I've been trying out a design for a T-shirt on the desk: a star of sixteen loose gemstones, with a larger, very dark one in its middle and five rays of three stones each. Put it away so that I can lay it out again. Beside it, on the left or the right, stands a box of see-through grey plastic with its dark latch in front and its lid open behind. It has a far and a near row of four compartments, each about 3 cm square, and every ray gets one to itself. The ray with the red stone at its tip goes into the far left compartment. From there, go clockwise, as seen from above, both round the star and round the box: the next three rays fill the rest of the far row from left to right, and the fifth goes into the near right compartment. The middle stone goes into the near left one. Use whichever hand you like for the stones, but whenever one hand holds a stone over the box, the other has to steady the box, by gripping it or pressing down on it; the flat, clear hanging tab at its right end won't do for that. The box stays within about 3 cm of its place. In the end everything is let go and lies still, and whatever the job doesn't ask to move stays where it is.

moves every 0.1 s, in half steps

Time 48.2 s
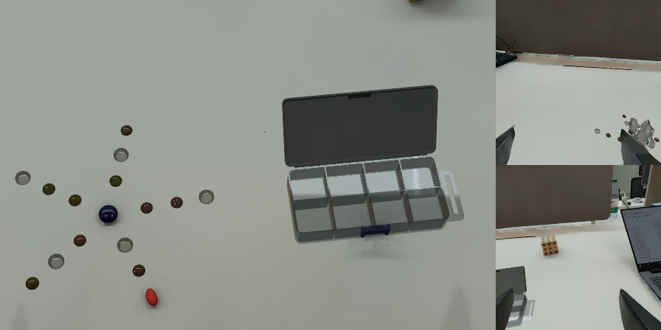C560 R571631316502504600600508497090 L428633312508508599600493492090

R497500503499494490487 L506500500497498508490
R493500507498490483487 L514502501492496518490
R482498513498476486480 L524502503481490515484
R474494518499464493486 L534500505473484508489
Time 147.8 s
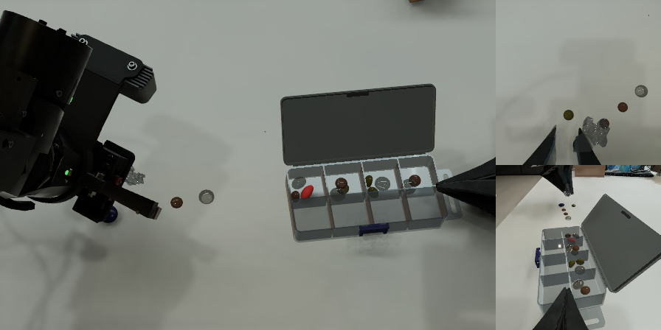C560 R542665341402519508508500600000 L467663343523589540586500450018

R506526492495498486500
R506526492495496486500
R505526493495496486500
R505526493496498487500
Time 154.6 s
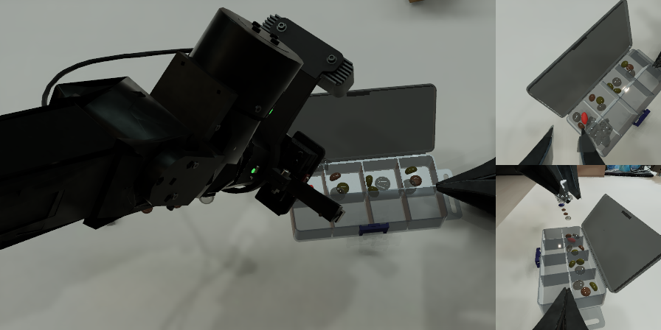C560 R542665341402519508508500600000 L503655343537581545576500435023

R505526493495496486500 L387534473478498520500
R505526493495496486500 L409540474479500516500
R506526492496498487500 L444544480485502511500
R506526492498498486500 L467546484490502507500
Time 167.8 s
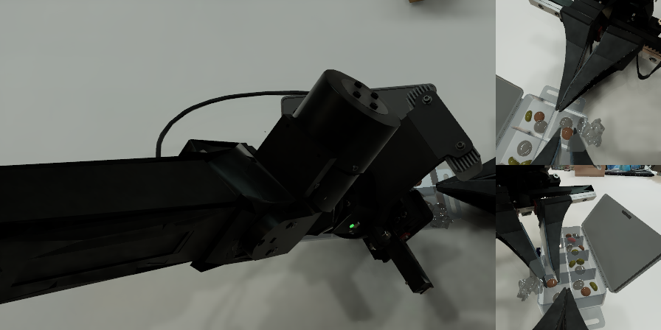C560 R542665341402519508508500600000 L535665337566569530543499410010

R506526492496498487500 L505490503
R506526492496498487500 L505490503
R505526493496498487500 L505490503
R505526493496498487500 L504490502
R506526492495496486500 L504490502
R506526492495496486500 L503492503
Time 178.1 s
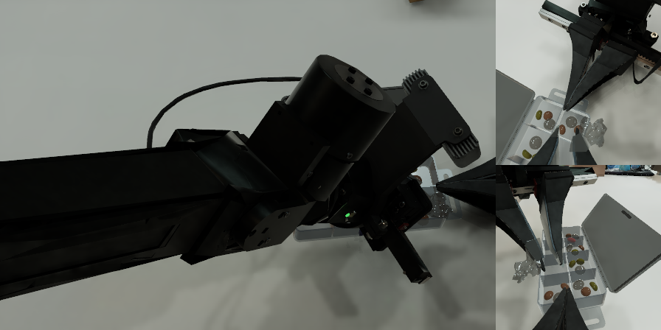C560 R542665341402520508508501600000 L532659337565569533545501411014

R506526492496498487500 L388474495491474516513
R506526492496498487500 L359492495488466519513
R506526492496498487500 L345504495483462520508
R505526493498498486500 L345506495483462518500
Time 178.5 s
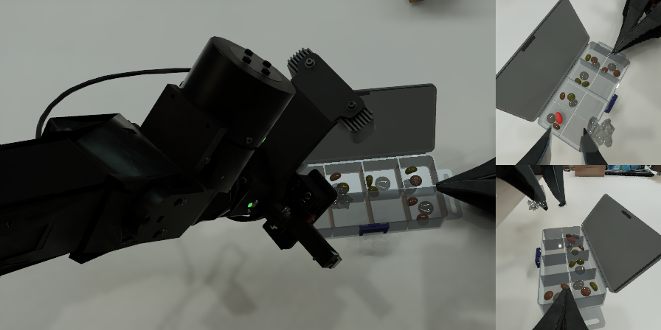C560 R542665341402519508508500600000 L507655337550577540562501422026

R505526493498498486500 L345510492482462516500
R506526492496498487500 L346512490481462517500
R506526492496496487500 L359518490482466516500
R505526493496496487500 L370522487481470515500
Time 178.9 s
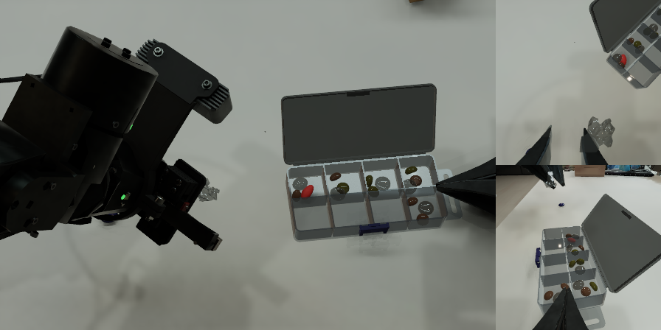C560 R542665341402519508508500600000 L480655337533584543578501438026

R505526493496498487500 L397532487484476512500
R505526493496498487500 L420538489487480509500
R506526492498498486500 L451542490491488505500
R506526492497498484500 L471540491494494503500
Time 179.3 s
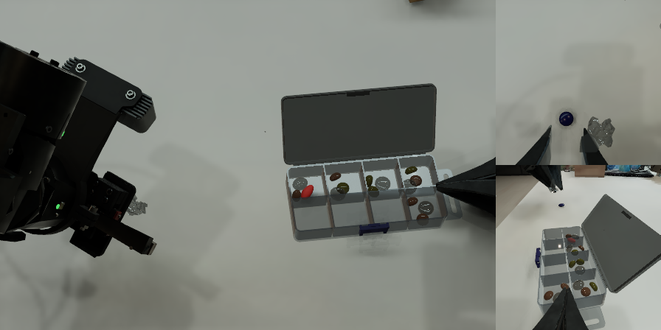C560 R542665341402519508508500600000 L467661335525588540585501447026

R506526492495498486500 L487524498
R505526493495496486500 L495514497
R505526493495496486500 L497510497
R506526492496498487500 L496510496
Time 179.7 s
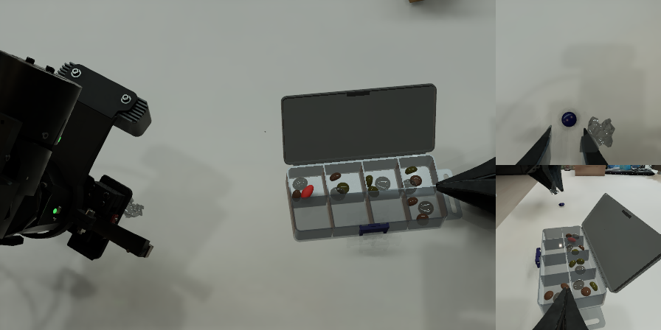C560 R542665341402520508508501600000 L467662336524588541585501447026

R506526492496498487500 L497510494
R505526493496498487500 L497510494
R505526493498498486500 L497508494
R506526492498498486500 L497506497
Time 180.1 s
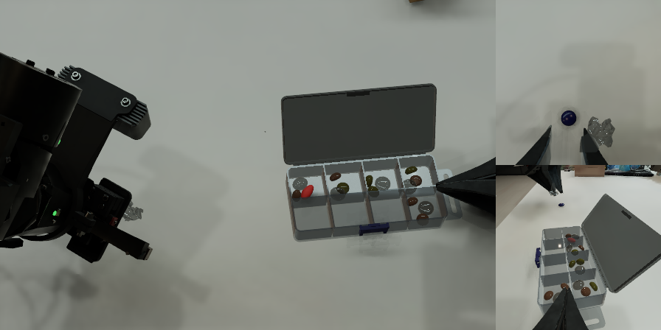C560 R542665341402519508508500600000 L467663335524588540585501447026

R506526492496496487500
R506526492496496487500
R505526493496498487500
R505526493496498487500
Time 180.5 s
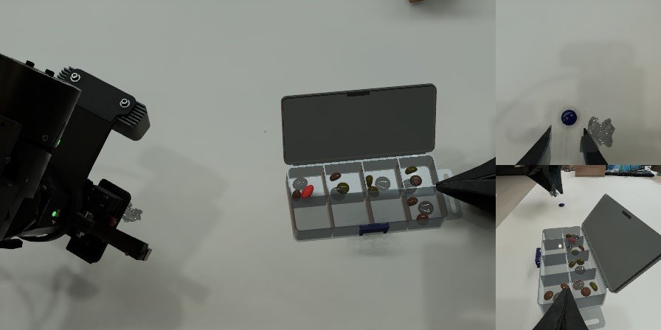C560 R542665341402519508508500600000 L466663335524589540585500447027

R506526492498498486500
R505526490497498484500
R506526492495498486500
R505526493495496486500
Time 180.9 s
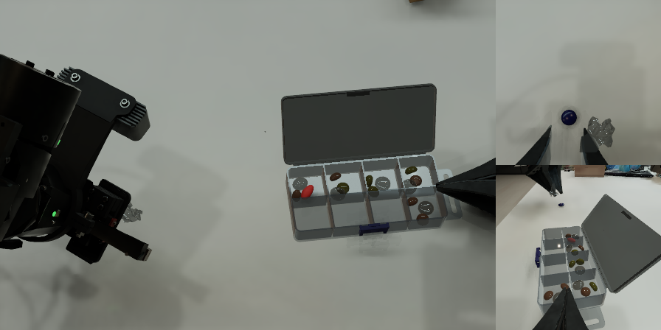C560 R542665341402520508508500600000 L466663335524589540585500447027

R505526493495496486500
R506526492496498487500
R506526492496498487500
R506526492496498487500
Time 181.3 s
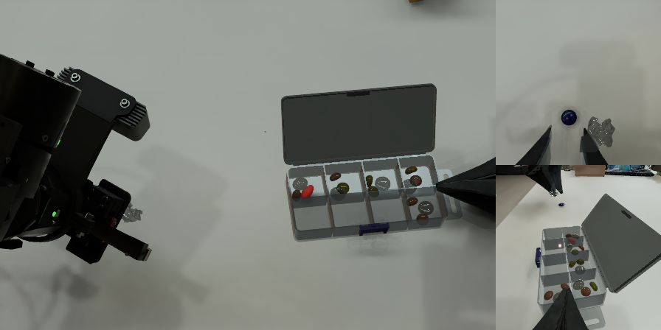C560 R542665341402520508508500600000 L466663335524589540585500447027

R505526493496498487500
R505526493496498487500 L503512503
R506526492496498487500 L504526507
R506526492496496487500 L505530509
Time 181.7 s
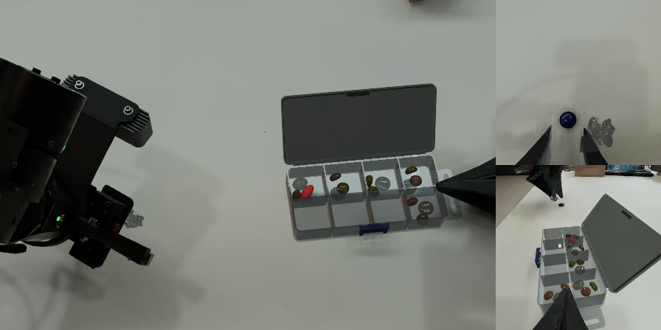C560 R542665341402519508508500600000 L467667335524589538585500447027

R506526492496496487500 L507526510
R503526492498498486500 L505518509
R505526493498498486500 L504514507
R505526493495498486500 L503506506
